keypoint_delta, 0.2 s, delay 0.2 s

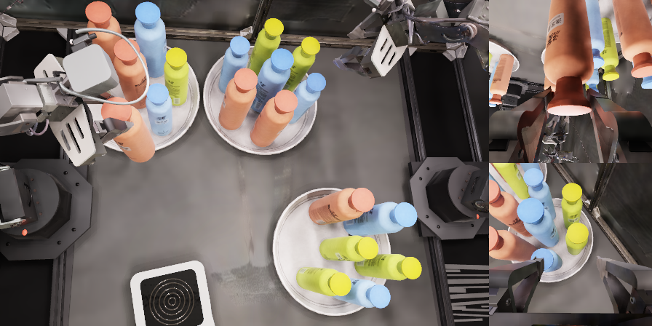R 297 588 377, -48 83 29, 52 0 85, 65. L -95 562 212, 61 73 31, -46 1 89, 37. Camera 846, 17 96 24, 99 -17 0

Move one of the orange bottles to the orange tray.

R500500500498500496503500503 L470513531471509501447510574
